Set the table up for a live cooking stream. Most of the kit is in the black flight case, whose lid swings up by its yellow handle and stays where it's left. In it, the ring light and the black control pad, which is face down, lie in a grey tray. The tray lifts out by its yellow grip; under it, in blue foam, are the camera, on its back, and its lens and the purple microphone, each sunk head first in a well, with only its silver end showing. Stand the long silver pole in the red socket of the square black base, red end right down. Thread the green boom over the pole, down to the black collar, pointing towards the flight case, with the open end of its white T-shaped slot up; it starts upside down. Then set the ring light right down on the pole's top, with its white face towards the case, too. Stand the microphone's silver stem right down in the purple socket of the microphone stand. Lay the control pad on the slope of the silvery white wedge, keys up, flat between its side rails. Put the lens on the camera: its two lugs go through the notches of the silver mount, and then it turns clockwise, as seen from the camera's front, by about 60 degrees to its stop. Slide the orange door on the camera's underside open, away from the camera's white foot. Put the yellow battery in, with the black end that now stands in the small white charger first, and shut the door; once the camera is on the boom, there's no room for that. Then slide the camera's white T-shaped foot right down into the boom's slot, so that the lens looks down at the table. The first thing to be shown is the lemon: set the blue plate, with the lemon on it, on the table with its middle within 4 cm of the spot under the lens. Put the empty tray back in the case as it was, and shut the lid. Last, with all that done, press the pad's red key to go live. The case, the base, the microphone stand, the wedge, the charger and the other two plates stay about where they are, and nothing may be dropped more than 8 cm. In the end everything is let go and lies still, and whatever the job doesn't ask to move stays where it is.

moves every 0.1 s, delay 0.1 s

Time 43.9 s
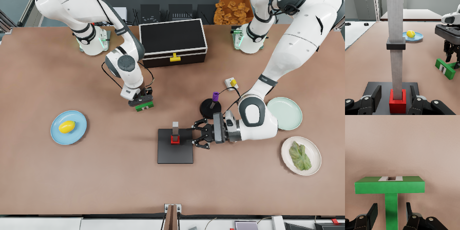C571 R455727354498600500405498467050e398582418 L515694293409542501501500600050e618605385

R503514496
R503514496
R503515496
R503513496
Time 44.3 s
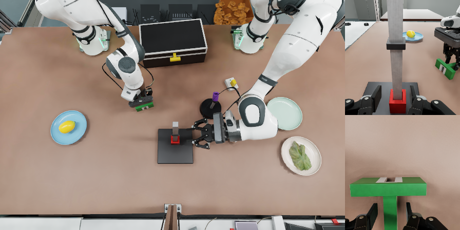C571 R455730354498600500406498467050e399583417 L515694293409542501501500600050e618605385

R503510496
R503508496
R504506496
R504505495
